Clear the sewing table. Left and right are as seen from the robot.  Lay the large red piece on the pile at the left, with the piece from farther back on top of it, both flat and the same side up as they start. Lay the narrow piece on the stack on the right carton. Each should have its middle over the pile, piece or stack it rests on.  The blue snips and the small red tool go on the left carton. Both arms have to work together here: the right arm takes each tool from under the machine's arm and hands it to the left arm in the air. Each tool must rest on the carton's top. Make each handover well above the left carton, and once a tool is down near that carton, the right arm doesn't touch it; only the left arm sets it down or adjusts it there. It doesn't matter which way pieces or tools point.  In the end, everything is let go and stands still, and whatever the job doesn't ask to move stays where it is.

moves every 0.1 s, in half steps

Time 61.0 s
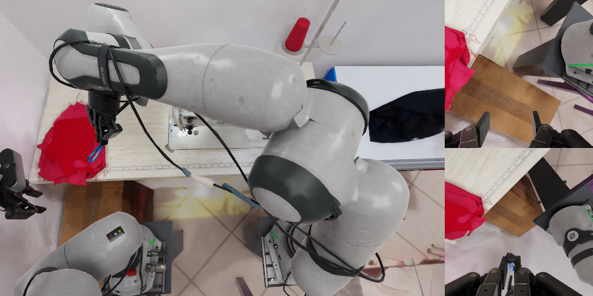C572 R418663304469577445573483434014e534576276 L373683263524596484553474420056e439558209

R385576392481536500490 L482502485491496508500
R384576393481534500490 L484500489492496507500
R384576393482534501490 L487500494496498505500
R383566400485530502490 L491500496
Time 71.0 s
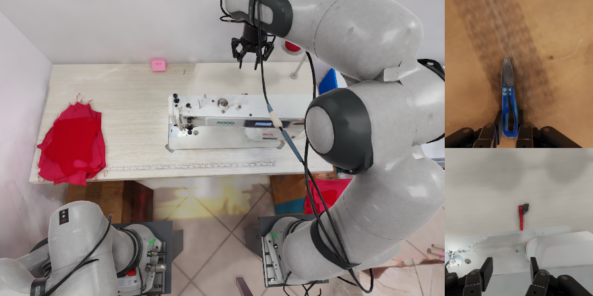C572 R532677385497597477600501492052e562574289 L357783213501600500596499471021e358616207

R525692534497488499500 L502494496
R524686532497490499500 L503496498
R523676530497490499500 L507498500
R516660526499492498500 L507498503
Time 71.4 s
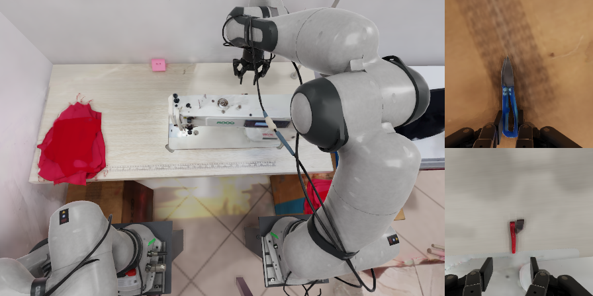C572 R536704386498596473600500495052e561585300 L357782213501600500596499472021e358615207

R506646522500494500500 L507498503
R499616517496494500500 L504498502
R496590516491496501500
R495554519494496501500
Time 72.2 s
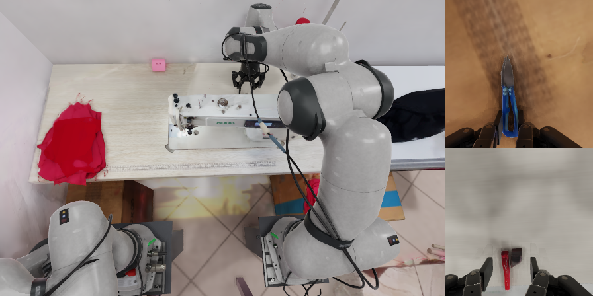C572 R536723389499595469600500497052e560597308 L358782213501600500596498471021e358615207

R497502502
R497506499
R497506499
R499506498
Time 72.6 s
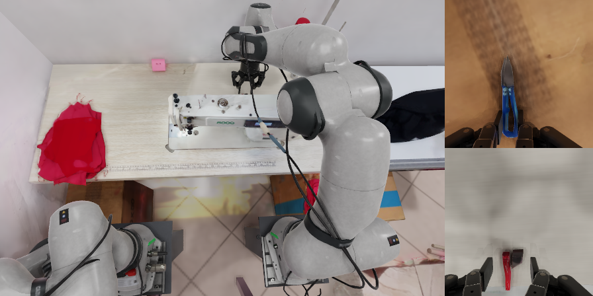C572 R536724389499595469600501498052e560598309 L358782213502600500596498471021e358615207

hold
hold
hold
hold
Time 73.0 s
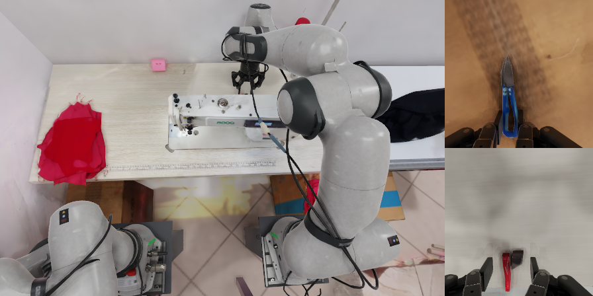C572 R536724389499595468600501498052e560599309 L358782213502600500596498471021e358615207

R500502496 L498500501501500502525
R498508492 L498502501501500502525
R498510492 L498502501500502500525
R498516489 L500502500500502500515
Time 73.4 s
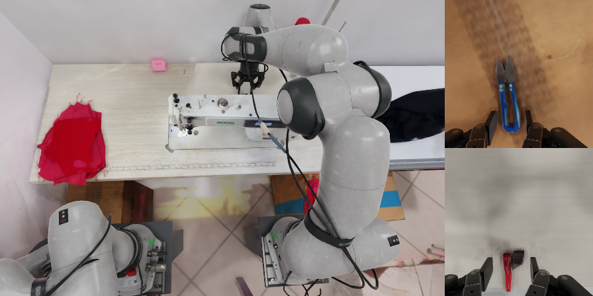C572 R536725388499595468600501498052e560599309 L358782213502600500596498472043e358615207

R500520488 L500502500500502500507
R498518489
R499520491
R500520493
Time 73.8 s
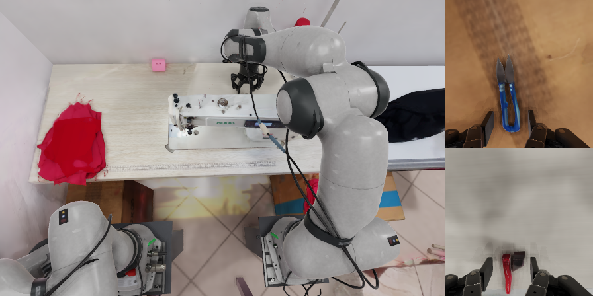C572 R536727387499594467600501498052e560600310 L358782213502600500596498472046e358615207

R500522496
R500524496
R499526498506502499500
R499528498506502499500
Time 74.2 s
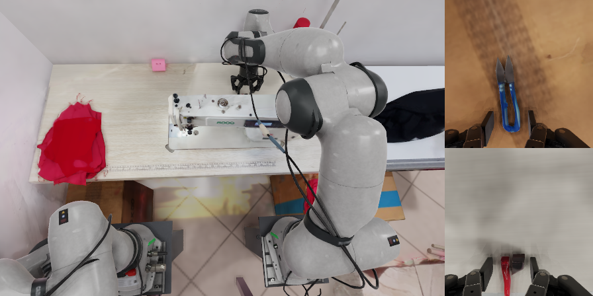C572 R536728387499594466600501498052e560601310 L358782213502600500596498471046e358615207

R499528498506502499500
R500500500500500500500 L500500500
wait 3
R501500497500500500460
R500500496500500500460
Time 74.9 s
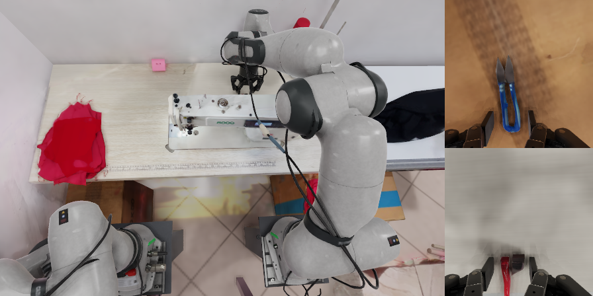C572 R536728387499594466600501499044e560601310 L358782213502600500596499471046e358615207

R499500494500500500460
R498504492500500500461
R497504490500500500470
R497504490500500500471
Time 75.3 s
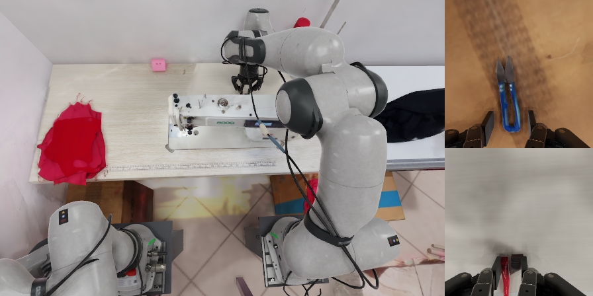C572 R536728387499594466600500499029e560600310 L358782213502600500596499471046e359614207

R497504490500500500471
R497504490
R497504490
R497504490
R497470495504502500490 L500470500
R498434497509504499490 L500438500
R497380507515504498490 L499410505500502500500
R498334513520506498490 L498388513501504497500
R492304498520506498490 L499382529500508496500
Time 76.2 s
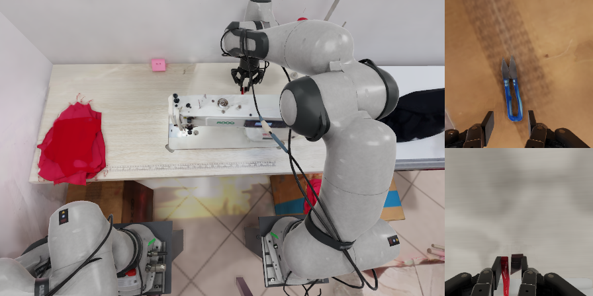C572 R534715391498596472600501499029e560593306 L357774213501600501595499469046e361606209

R489294474514508496490 L498382543499512494500
R485298453510510497490 L497388558499518494500
R483306440507512496490 L497394565499520494500
R477314435507512496490 L497398565498522492500
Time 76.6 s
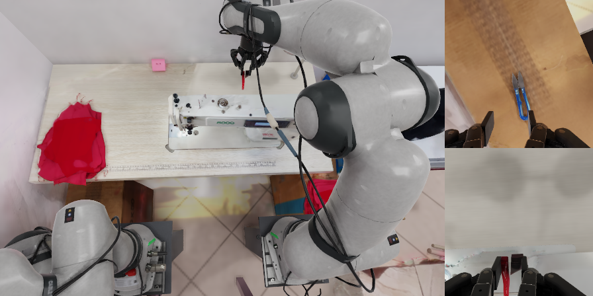C572 R531685388499598478600501497029e561579294 L355760222504600502592497460046e368590221

R471318433505514497490 L497400558496522493500
R454330427503516498490 L496400556496520493500
R437340423500518500490 L497400558497520495500
R407366416496522500490 L502398557497518495500
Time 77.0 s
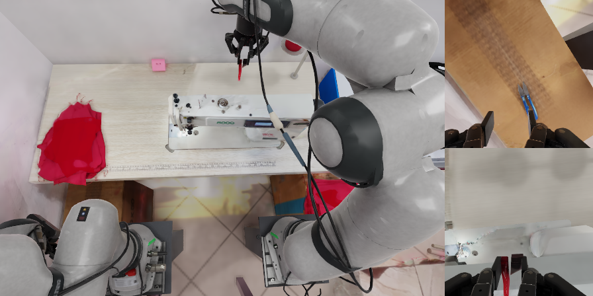C572 R524660380499598480600499493029e561569283 L353748231509600500585492448046e378577236

R381388411489526502490 L505398555497516495500
R358422413485528502490 L511396557497516495500e627418540
R346444416483530503490 L515396556498516497500e631422512
R339464420481532504490 L520396553498514497500
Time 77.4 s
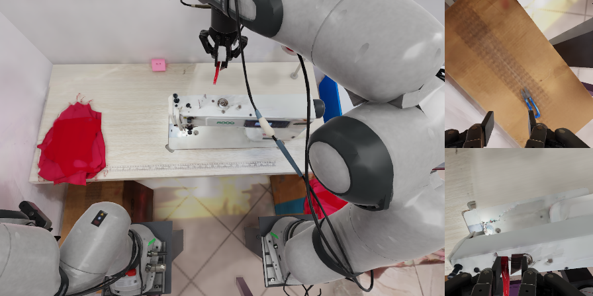C572 R503649365496596474598499482029e557567277 L354735239512599496579488439046e394567244

R337474423479532504490 L525396548498514497500
R336482426477532505490 L530396550499512494500
R335486429476534503490 L532396549499512494500
R336494426476534503490 L533396548500510496500
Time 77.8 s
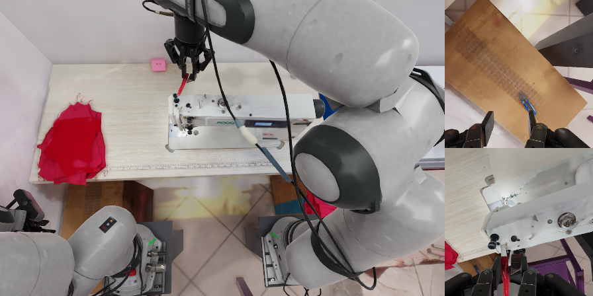C572 R479647352491593466595498469029e552568278 L357722245516598492572483433046e409559238

R336498422476534503490 L534396545498510497500
R339506415476534503490 L535398547498510497500
R343514410476536503490 L535398547498512497500
R346526408476536503490 L534398549498512497500
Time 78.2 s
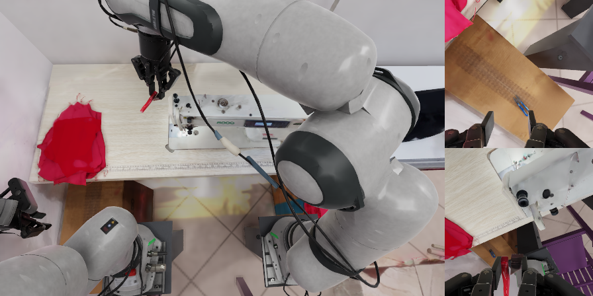C572 R457649336486589456590493457029e545572279 L362708251519597489566478428046e424556228

R349536409479538504490 L533400548496514498500
R355548403479538504490 L531398547496514498500
R363558398479540504490 L525398546495514499500
R373566390479540504490 L522398545495514499500
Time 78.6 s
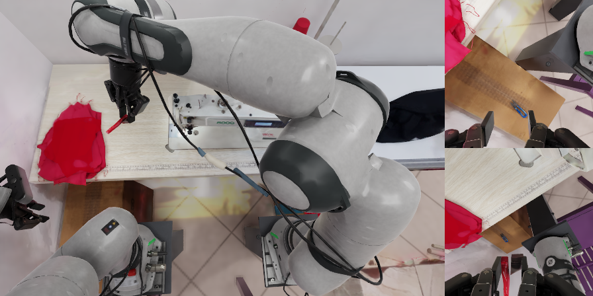C572 R435656320478583449583489446029e539574279 L368695257522596485559475423046e435556220

R381570388479540501490 L521398546493512497500
R385572387479540501490 L513426537495508499500
R387572386479540501490 L506454529
R388572388479542501490 L502478520
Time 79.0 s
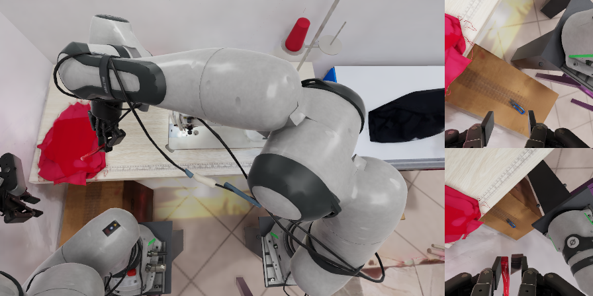C572 R418668301470578445575483436029e534576277 L370685260521596481554472421046e441557215

R388574388479542501490 L500490516
R387574391481540500490 L499492514
R386574393480540498490 L499492514
R385564399483536499490 L499494514
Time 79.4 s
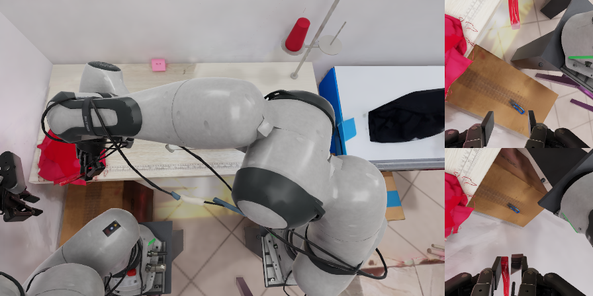C572 R402679282462573443564477427029e527580275 L370684261521596481555472421046e441557215

R382556405484532500490 L499496510
R386536424488526500490 L500500504
R387518440493520500490
R399504465496516500490
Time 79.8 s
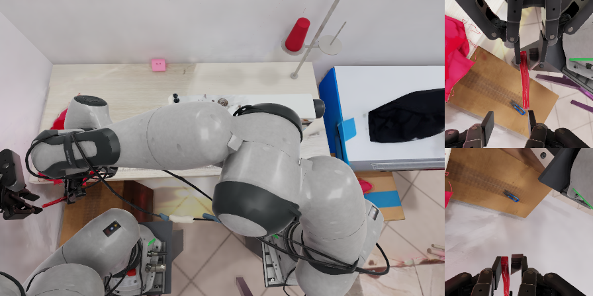C572 R388686266458570443559473424029e519586273 L370683262521596481555472421046e441557215

R413498480496514500490
R439498500497512499490
R459500513500510500490
R473502521500510500490
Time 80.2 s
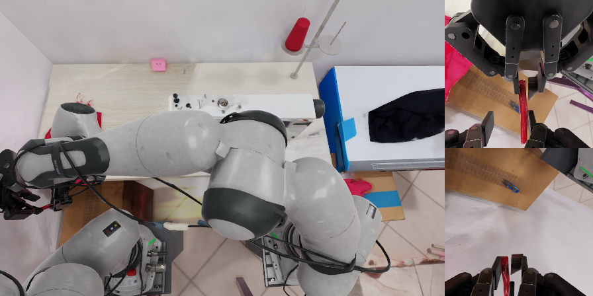C572 R381686262456569442558472423029e515590271 L370684262522596481555472422046e440557216

R481502523502510499490
R483502522502508499490
R485502521501508497490
R487502517501508497490
